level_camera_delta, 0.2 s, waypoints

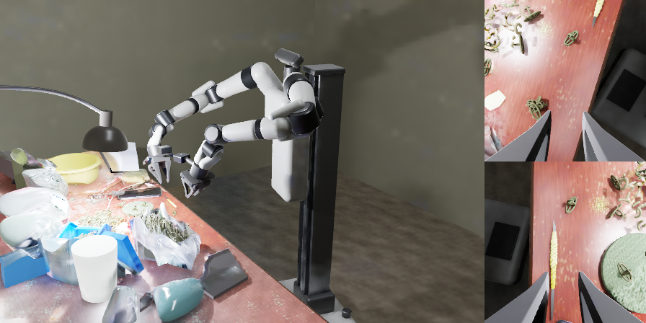R -289 733 1807, 30 81 -50, -86 0 -52, 26. L -172 713 1634, -31 91 29, 68 0 74, 27. Base. Camera 824, 0 34 94, 100 0 0

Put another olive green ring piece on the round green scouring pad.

R490487506500500500501 L500500500500500500501 B500500500
